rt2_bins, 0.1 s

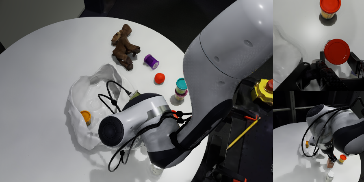R 463 119 102, -18 -39 -90, -93 36 2, 43. Camera 391 425 972, 18 -46 -87, -93 -37 0

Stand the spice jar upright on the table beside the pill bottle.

0 128 128 128 128 128 128 248
